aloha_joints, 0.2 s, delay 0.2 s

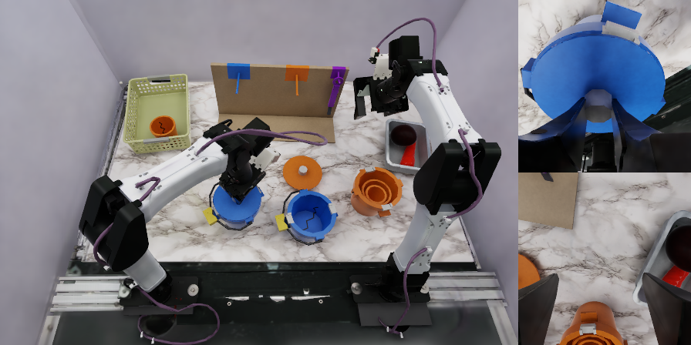R joints 0 113 109 -55 -4 -6, 465 -295 186, 50 7 -86, 13 -99 0, 89. L joints -44 96 79 -64 0 -1, 223 97 138, 13 -11 -99, -68 -73 -1, 26. Camera -109 44 852, 49 -1 -87, -1 -100 0
[-0.767, 1.667, 1.386, -1.115, 0.002, -0.014, 0.29, -0.002, 1.972, 1.898, -0.964, -0.065, -0.110, 1.00]

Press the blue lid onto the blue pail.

[-0.765, 1.662, 1.341, -1.063, 0.002, -0.016, 0.00, -0.002, 1.972, 1.898, -0.964, -0.065, -0.110, 1.00]
